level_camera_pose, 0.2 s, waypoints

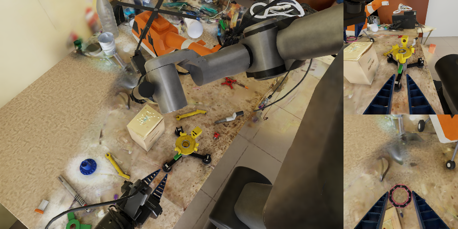R -89 613 421, -29 83 49, 85 -1 53, 45. L -31 621 139, 55 26 79, 82 0 -57, 21. Camera 733, 0 88 48, 100 0 0
R478653355471583549585499553045 L492655285555526579582500443021

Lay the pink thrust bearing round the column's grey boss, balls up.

R481644352460584536564498576000 L492655285555526579582500443020
